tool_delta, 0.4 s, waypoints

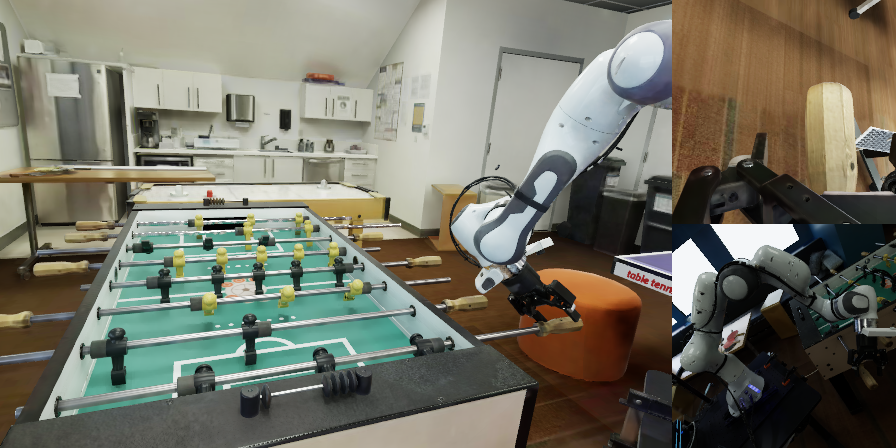R 551 420 842, 73 66 -20, 30 -56 -77, 88. Camera 500, 1 25 97, 100 -6 0

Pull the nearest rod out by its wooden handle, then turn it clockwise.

R513516417498500500500
